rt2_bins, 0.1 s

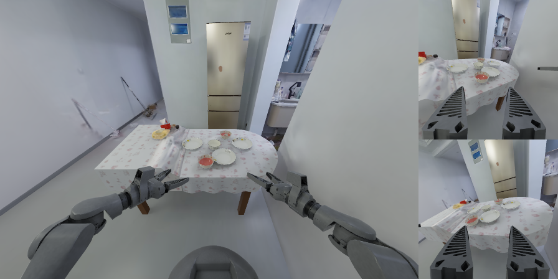R 465 -237 201, 88 35 -33, 26 -92 -27, 119. L 465 183 201, 75 -53 -39, -54 -84 11, 119. Base. Camera 48 24 696, 84 -1 -55, -1 -100 0

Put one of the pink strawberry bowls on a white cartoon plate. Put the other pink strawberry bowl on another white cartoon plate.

0 128 128 128 128 128 128 3 128 128 128 128 128 128 2 132 128 128
